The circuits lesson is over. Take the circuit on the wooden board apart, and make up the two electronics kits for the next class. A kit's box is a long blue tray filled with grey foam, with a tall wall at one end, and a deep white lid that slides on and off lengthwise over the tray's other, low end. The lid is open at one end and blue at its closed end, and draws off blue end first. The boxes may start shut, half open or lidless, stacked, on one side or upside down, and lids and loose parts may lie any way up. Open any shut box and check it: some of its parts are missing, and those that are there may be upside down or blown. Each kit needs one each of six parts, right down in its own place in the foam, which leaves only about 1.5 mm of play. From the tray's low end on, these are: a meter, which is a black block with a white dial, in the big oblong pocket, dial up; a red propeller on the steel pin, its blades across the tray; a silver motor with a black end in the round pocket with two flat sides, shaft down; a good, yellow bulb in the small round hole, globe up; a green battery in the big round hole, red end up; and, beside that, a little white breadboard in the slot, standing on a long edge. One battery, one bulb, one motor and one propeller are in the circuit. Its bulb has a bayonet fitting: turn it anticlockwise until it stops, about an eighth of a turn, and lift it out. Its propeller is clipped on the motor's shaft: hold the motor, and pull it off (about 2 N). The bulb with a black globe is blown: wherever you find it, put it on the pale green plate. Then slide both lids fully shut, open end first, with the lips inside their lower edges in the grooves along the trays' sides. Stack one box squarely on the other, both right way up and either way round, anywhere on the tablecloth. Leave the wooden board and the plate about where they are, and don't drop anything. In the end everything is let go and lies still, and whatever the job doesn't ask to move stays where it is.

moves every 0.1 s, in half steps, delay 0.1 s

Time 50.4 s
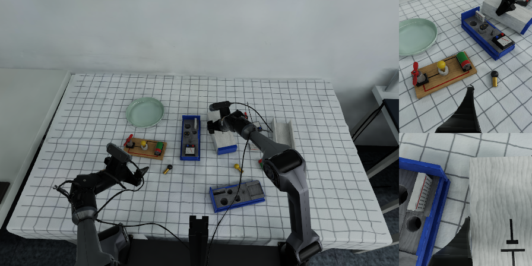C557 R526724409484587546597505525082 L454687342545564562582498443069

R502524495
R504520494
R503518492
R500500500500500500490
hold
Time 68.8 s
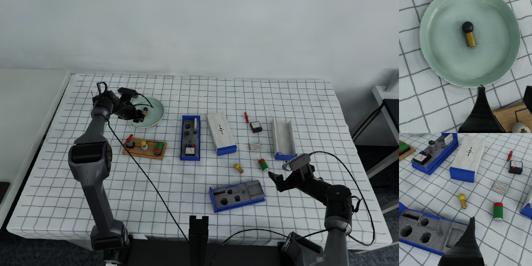C557 R571693343458564564585502552072 L441705407525592531593487465047

L516492415494528516500
L520498414494528516500
L519504423493526514500
L517506433495524513500
L514506445496520511500
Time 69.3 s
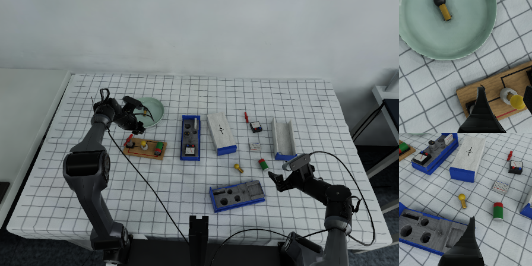C557 R571693343458564564585502552072 L445704390520596522586494449047

L509502463497514508500
L508506474499510507500
L507510477500508504500
L508512479500508504500
L508510483500508504500
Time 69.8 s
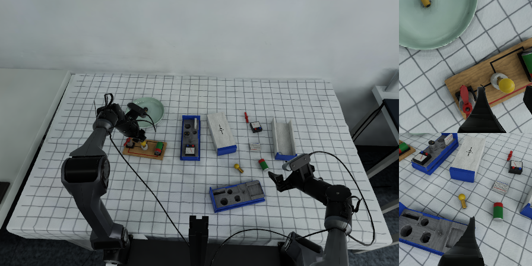C557 R571693343458564564585502552072 L446707384517597518582496442047

L509508485502508504500
L507506486502508504500
L507506486502506504500
L506504489502506504500
L504502494
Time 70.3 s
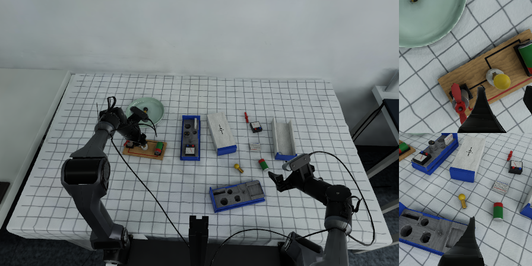C557 R571693343458564564585502552072 L447709381516597516579497439047

L503500497
hold
L503498497
L503498497
hold
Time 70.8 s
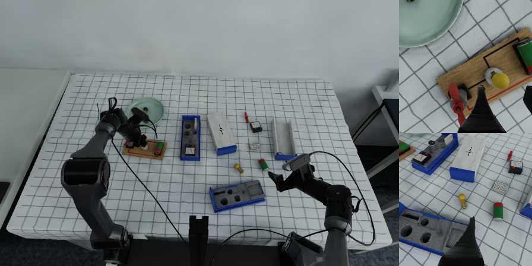C557 R571693343458564564585502552072 L447709381516597516579498438047

hold
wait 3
L504508505
L508518507502502499500
L507518506
L506522504
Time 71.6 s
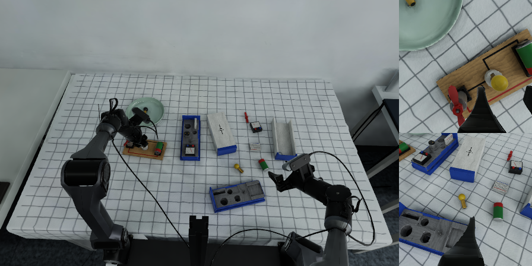C557 R571693343458564564585502552072 L448709381515597519578500437047

L506526504
L506528504
L505526502
L507526501
L508528503
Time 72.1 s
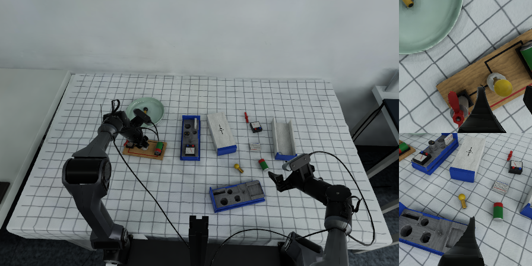C557 R571693343458564564585502552072 L448712382515597519577501437047

L508526503497498497500
L505522502497498497500
L504516500497498497500
L504514498497498497494
L504512498494498496494
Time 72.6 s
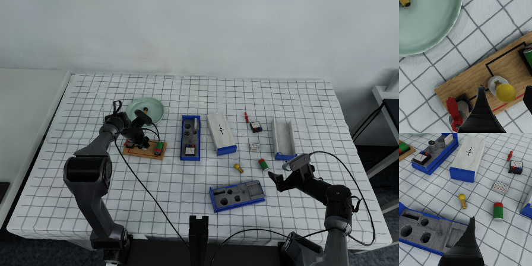C557 R571693343458564564585502552072 L449714382515597519577501437045

L504512498494498496488
L504508498497498497488
L502502499497498499488
L500500500500500500488
L500500500500500500488
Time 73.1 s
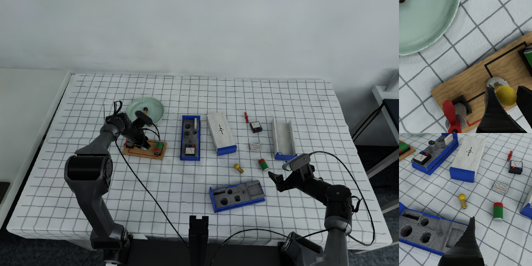C557 R571693343458564564585502552072 L449715382516597518578499437026

L500500500500500500488
L500500500500500500488
L500500500500500500494
L500500500500500500494
L500500500500500500494
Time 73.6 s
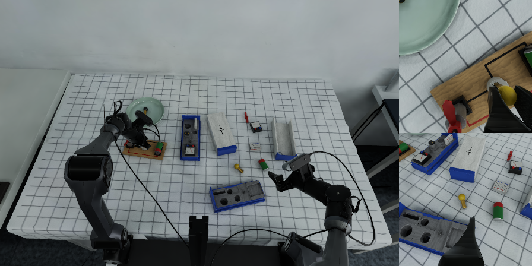C557 R571693343458564564585502552072 L449715382516597518578499437021

L500500500500500500504
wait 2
L500500500499484498500
L500500500499470498500
L500500500500458500500
L500500500501454502500
L500500500503454501500
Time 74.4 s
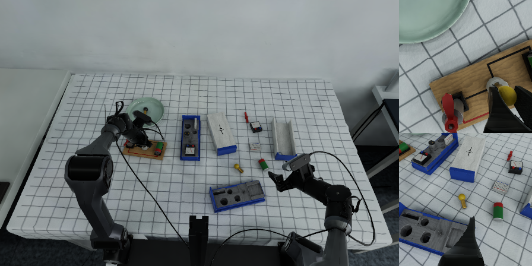C557 R571693343458564564585502552072 L450715383513597519588498453021

L500500500503454501500
L498500501503454501500
L500500500502454499500
L500500500504454498500
L498500501504454500500
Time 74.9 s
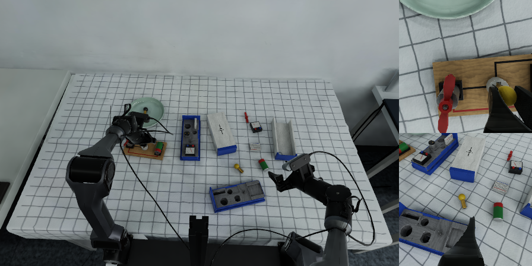C557 R571693343458564564585502552072 L450715384506597522598498481021

L500500500503454501500
L500500500503454501500
L500500500503462501500
L500500500503472501500
L500500500503478501500
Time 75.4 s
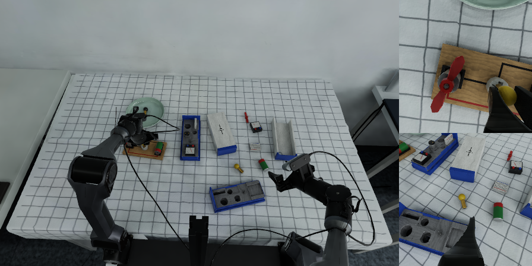C557 R571693343458564564585502552072 L449715385499597523599498513021

L500500500503482501500
L500500500503482501500
L500500500500482500500
L500500500500482500500
L501498502501482502500
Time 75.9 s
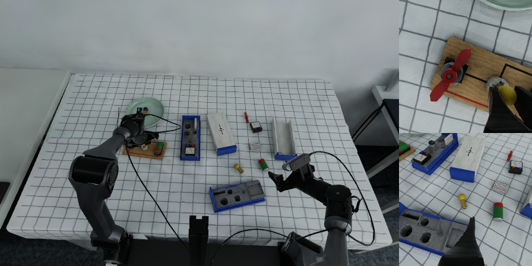C557 R571693343458564564585502552072 L449715385496597523596498526021

L501498502501482502500
L501500502501482502500
L500500500500500500500
L500500500500500500500
hold
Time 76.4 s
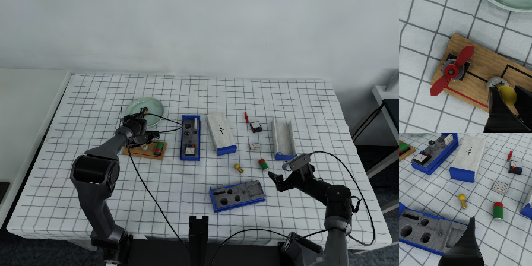C557 R571693343458564564585502552072 L449715386493597523595499531021

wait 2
L500498500500504500500
L501496502502510499500
L501494502502514499500
L502492504502516499500
L503486501504512498500
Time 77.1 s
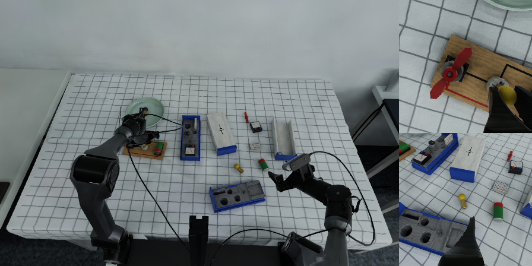C557 R571693343458564564585502552072 L449715385495597523597499525021

L503480501504508498500
L503482501
L501478502
L501472502
L501472502
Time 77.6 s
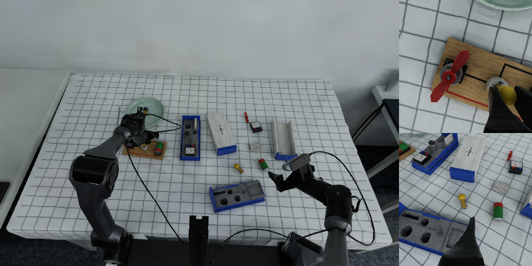C557 R571693343458564564585502552072 L449715385496597523598499522021

L502476504
L501482502
L501484502
L501484502
L499484503
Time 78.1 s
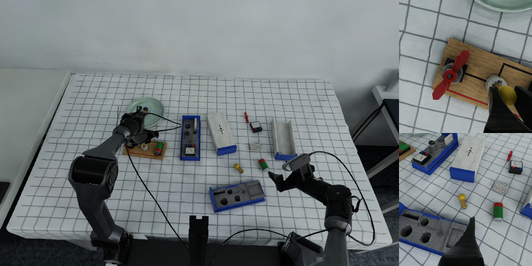C557 R571693343458564564585502552072 L449713385496597523597499522021

L499486503
L501492502
L501496502
hold
hold
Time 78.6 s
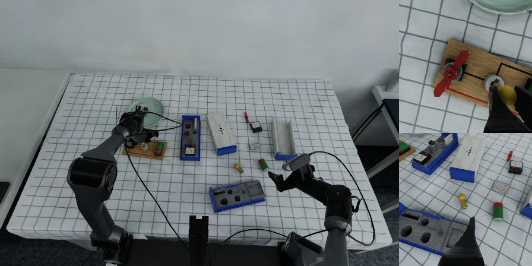C557 R571693343458564564585502552072 L450712385496597524597498522021

hold
L499482503
L498466501500502500500
L522452485502514499500
L547446469503524497500
L567456458502530495500
L578470453502532495500
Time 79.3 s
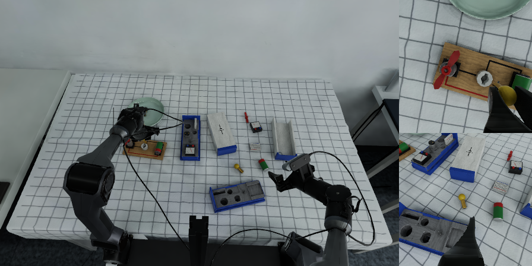C557 R571693343458564564585502552072 L454703383499596527599497514021

L576484450502532495500
L574494446500532496500
L575496448502532495500
L577498451502532495500
L579500452504532494500
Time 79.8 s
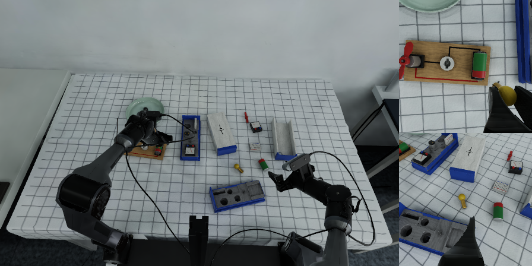C557 R571693343458564564585502552072 L469697373509595528599493491021

L579500452505532496500
L579502452506530495500
L578504453506530493500
L578506453506530493500
L578506453504532494500
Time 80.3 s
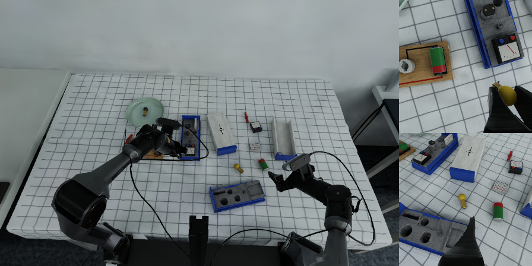C557 R571693343458564564585502552072 L487696362520594529594490467021

L579506452504532494500
L579508452506532493500
L579508452506532493500
L578510453506532495500
L578512453505530496500
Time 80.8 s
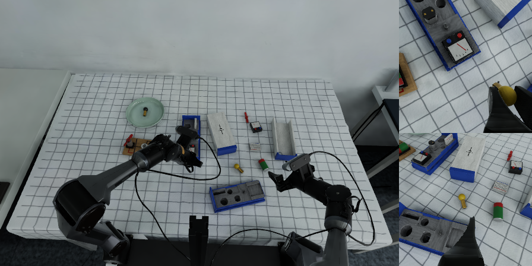C557 R571693343458564564585502552072 L503695352531591527583488446021

L578518453505530496500
L578524453505532496500
L580524454504532494500
L580524454504532494500
L579526457505530496500
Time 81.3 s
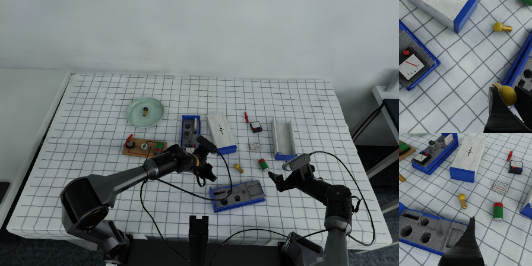C557 R571693343458564564585502552072 L516697342539589522570487429021

L575524461505528496500
L566522467505524496500
L556520474505520496500
L539516484503514497500
L532518488501510497500
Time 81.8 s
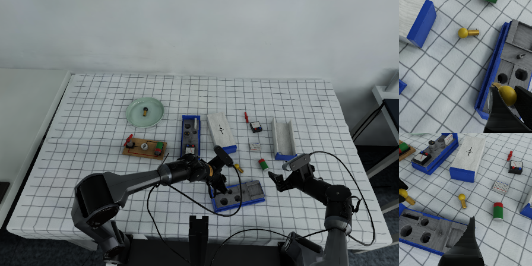C557 R571693343458564564585502552072 L528700334545588517556488418021

L528518489501510497500
L527520487501510497500
L525518488501508497500
L524516491501508497500
L523518492501506497500
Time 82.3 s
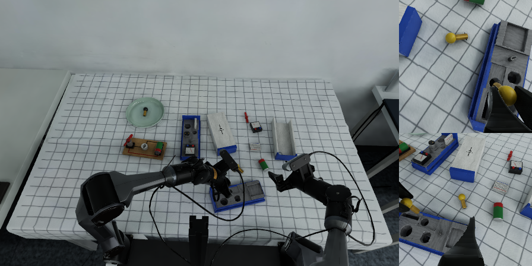C557 R571693343458564564585502552072 L531702332547587515550488414021

L523516492501506497500
L521516493502506499500
L515514495
L512512497
L508510498
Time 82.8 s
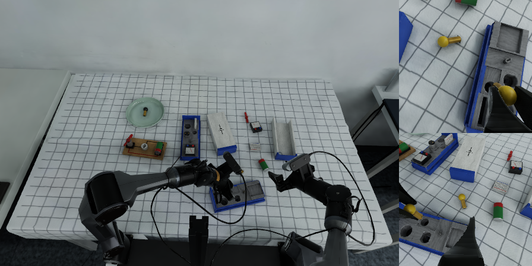C557 R571693343458564564585502552072 L534703330548587514547488412021

L506510499
L507510501
L507510501
L506508499
L504504498
hold
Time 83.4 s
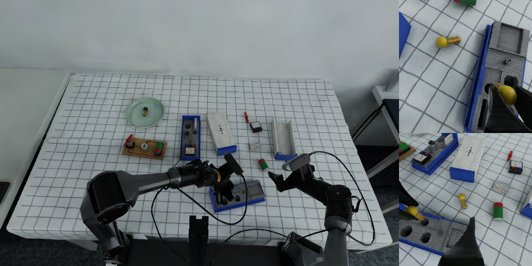C557 R571693343458564564585502552072 L535705330548587514546489412021

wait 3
L498506501
L497512499
L497514497
L494520496500498500500
L490526493
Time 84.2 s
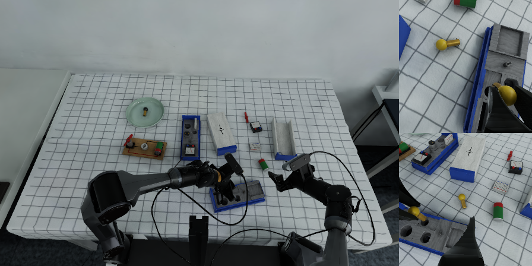C557 R571693343458564564585502552072 L535705330549586515546489412021

L490526493
L491524495
L492524497
L492524497
L492524497
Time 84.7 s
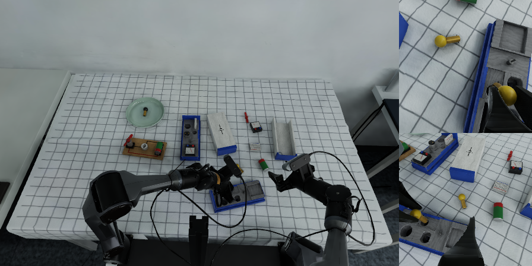C557 R571693343458564564585502552072 L535709330550585515547489412021

L492524497
L489520496
L485514496
L485512496
L486512498
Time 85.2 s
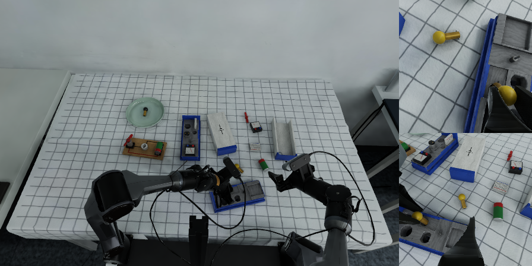C557 R571693343458564564585502552072 L534711330549586515546489412021

L488514499
L489514501
L491516500500500504500
L493518499497500508500
L496518500498500514500
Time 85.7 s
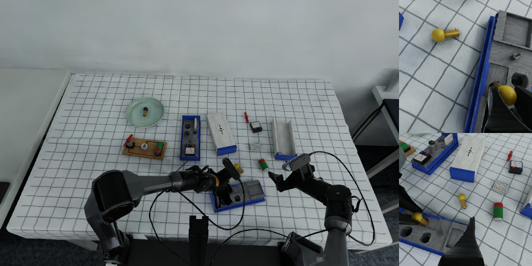C557 R571693343458564564585502552072 L534712330550586515546489412021

L497518499496500520500
L497518497496498524500
L494520496496498524500
L500500500500500500500
L500500500500500500500
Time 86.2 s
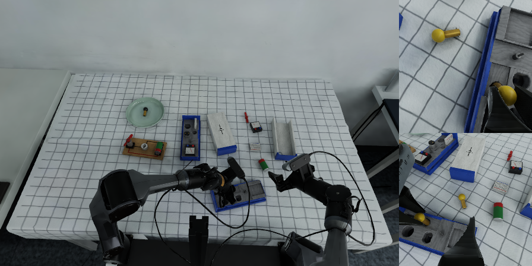C557 R571693343458564564585502552072 L536712330542589515547492412021

hold
L496502500
L496504500
L496494500
L496486500
L496480500
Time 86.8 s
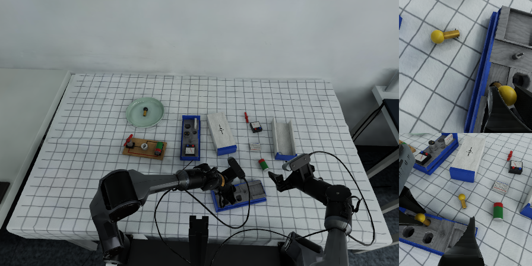C557 R571693343458564564585502552072 L536712330543589514547492412021

L496474500
L491464500501500497500
L487456500500500491500
L484456499501498488500
L481462498499498489500
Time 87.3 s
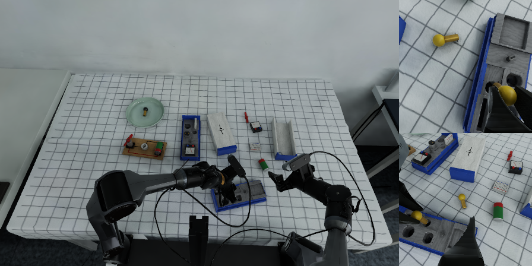C557 R571693343458564564585502552072 L536707330545588514546491412021

L484482499499498494500
L489498501
L492502502
L493500503
L493498503
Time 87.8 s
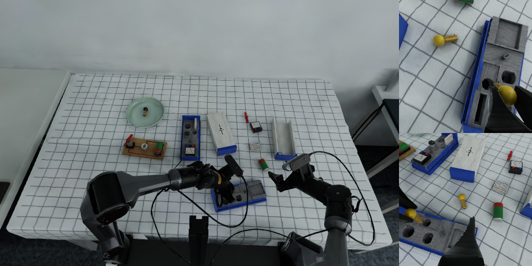C557 R571693343458564564585502552072 L535705329548587514546489412021

L493498503
L493498503
L493498503
L495496503
L496496502
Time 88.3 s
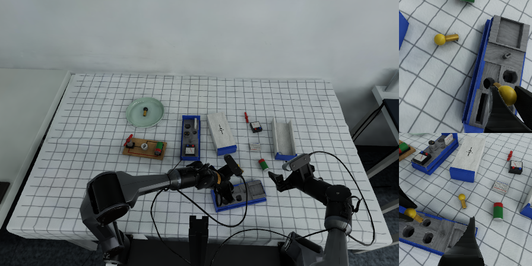C557 R571693343458564564585502552072 L534705329547587514547489412021

L498496501
hold
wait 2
L503504501
L503508503502502499500
L505512502
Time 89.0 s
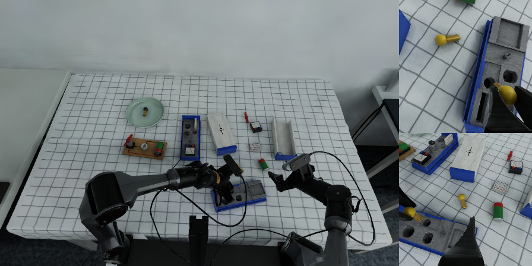C557 R571693343458564564585502552072 L534704329548586515547489412021

L506516504
L506520504
L505524502498502501500
L503528501
L503528501
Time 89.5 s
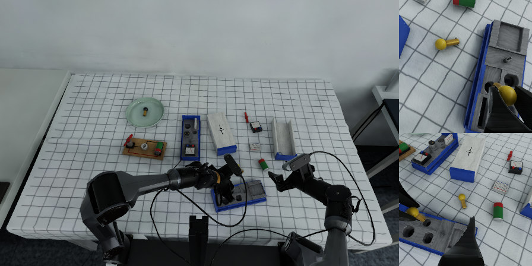C557 R571693343458564564585502552072 L535705330550585515545489412021

L500530500
L500530500
L500528500
L500526500
L499524498
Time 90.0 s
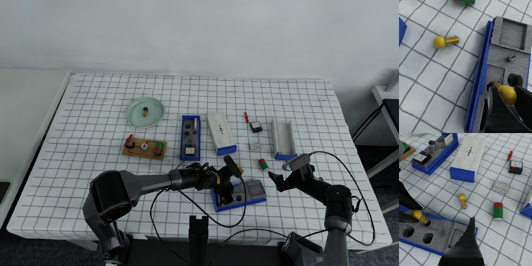C557 R571693343458564564585502552072 L535709330550585515545489411021

L499524498
L497520499
L495518498
L493518499
L493516499
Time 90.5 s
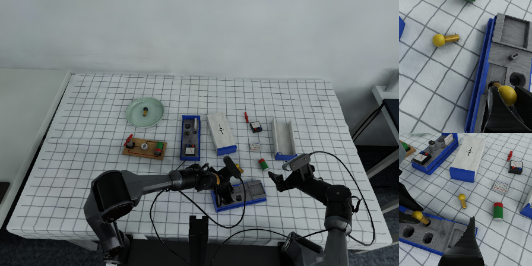C557 R571693343458564564585502552072 L535710330550585515545489411021

L497516499
L499516498
L499518498
L499520498
L501522497499500507500
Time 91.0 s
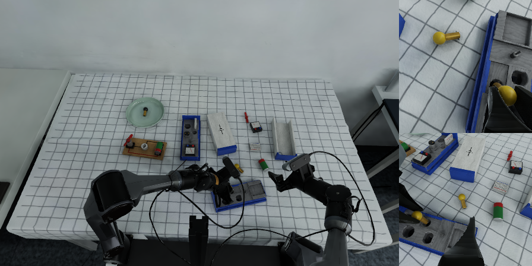C557 R571693343458564564585502553072 L534711330551585515545489411021

L502520499498500510500
L504518498497498512500
L504518498497500517500
L505516496498502519500
L505516496498502519500
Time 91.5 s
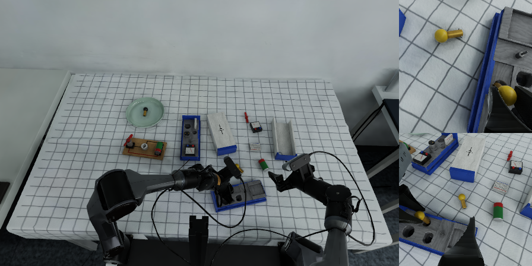C557 R571693343458564564585502553072 L535712331546587515547490412021

L505516496498500519500
L505514496495500518500
L505514496497500517500
L505512496497502517500
L505512496498502519500
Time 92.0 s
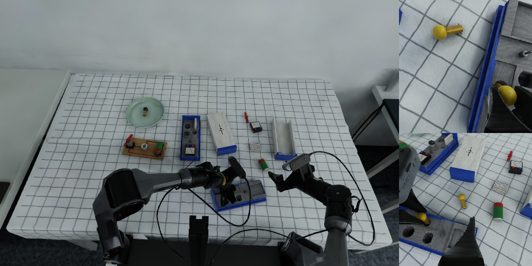C557 R571693343458564564585502553072 L536714331538592513547493412021

L503512497498502519500
L503512497498500519500
L503512497498500519500
L503512497498500519500
L503510497499500518500
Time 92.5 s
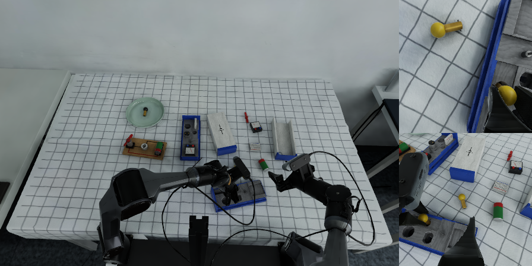C557 R571693343458564564585502553072 L537714331529595512547497412021

L503510497500500513500
L501510497500500509500
L501508497499500507500
L501508497
L499508498
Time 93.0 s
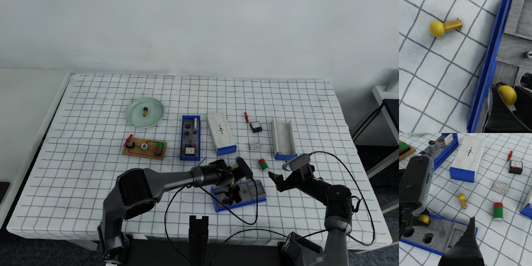C557 R571693343458564564585502552072 L538715331524596511548499412021

L499506498
L499504498
hold
hold
hold
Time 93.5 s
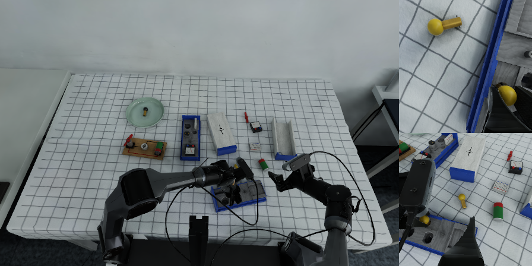C557 R571693343458564564585502553072 L538716331522597511548499412021

hold
L500500500500500500515
L500498500500500500515
L500498500500500500509
hold
hold
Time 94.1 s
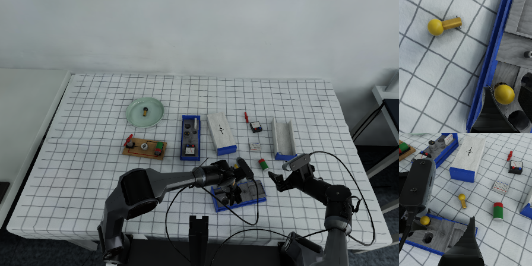C557 R571693343458564564585502553072 L538716331522597511548499412035

hold
L494482496
L490464493
L479448492497502495500
L471434494497504488500
R488516508494496496500 L449438495493506479500
R478530515490492493500 L428452491488506475500
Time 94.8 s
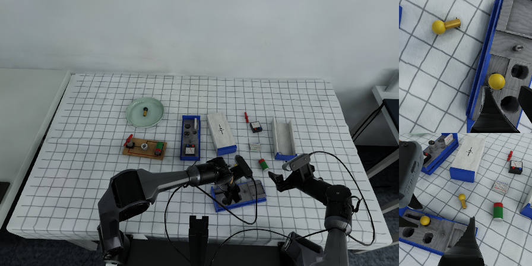C557 R570693343458564564584503553072 L535708329525596510546497411035

R479532516490494492500 L432466492490506474500
R478544523486496489491 L435468497494502472535
R471552527483494486491 L432470501496498471535
R466558531482492484482 L424470502496496471521
R476542524487494486482 L444478502499496478500
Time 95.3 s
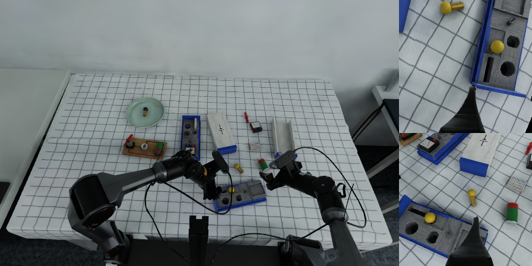C557 R563700346457572555580502560060 L518701328540592502543484411067

R476544524488494488483 L445480505502494481500
R471552527485492487490 L436480510502490481500
R463558530484492485500 L420478513504486480500
R474546525488494488500 L441482510504490485500
R476544524491496489500 L441484510507488486500
